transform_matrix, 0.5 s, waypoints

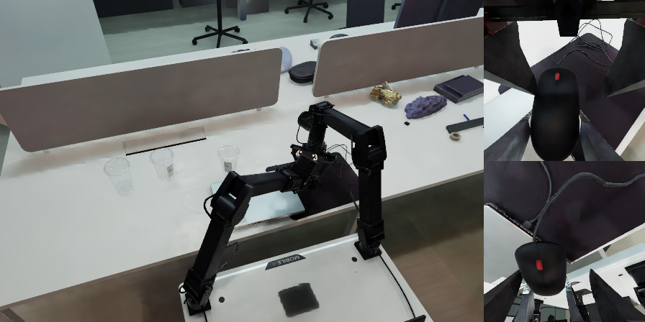R 318 -215 118, -23 18 -96, -67 -74 2, 86. L 301 -181 109, 60 -49 -63, -65 -76 -2, 55. Camera -462 312 1072, 67 -22 -71, -31 -95 0
right matrix: 0.706 -0.671 -0.226 0.318 -0.647 -0.741 0.176 -0.215 -0.286 0.022 -0.958 0.118; gripper: 0.086
left matrix: 0.475 -0.646 0.598 0.301 -0.418 -0.763 -0.493 -0.181 0.775 -0.016 -0.632 0.109; gripper: 0.055

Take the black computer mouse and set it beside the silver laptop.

right matrix: 0.760 -0.645 -0.076 0.345 -0.641 -0.764 0.076 -0.255 -0.107 -0.009 -0.994 0.161; gripper: 0.088
left matrix: 0.478 -0.655 0.584 0.298 -0.412 -0.755 -0.510 -0.184 0.775 0.003 -0.631 0.111; gripper: 0.014
